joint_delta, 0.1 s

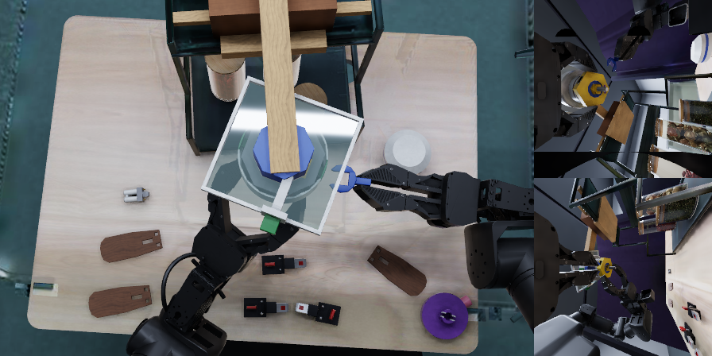R joints -13 -31 40 -59 123 41 -78, 360 -80 252, 6 95 31, -100 7 -1, 9. L joints 15 18 -29 -83 -170 60 7, 361 48 287, 71 -51 49, 59 81 -1, 84. Camera 167 53 1206, 20 1 -98, 6 -100 0

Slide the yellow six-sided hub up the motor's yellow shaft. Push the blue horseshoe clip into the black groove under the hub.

R500500500500500500500491 L502503498492496498487485
